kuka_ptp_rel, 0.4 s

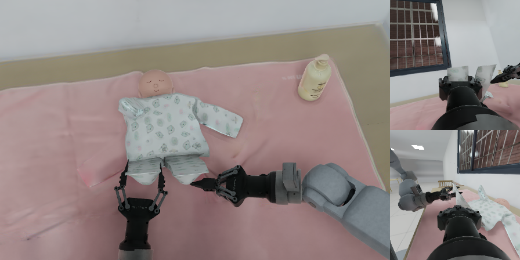R joints -40 32 -28 101 45 6 -36, 411 -35 167, 24 94 -26, 97 -25 0, 0. L joints 58 -48 43 -105 -6 -19 -66, 458 74 201, 95 -18 24, -15 -98 -15, 73. Camera 90 -2 1002, 49 -5 -87, -11 -99 0

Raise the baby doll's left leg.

R: PTP_REL {A1 0.48, A2 0.40, A3 0.23, A4 -0.62, A5 0.27, A6 0.22, A7 -0.55}
L: GRIP(33.6)
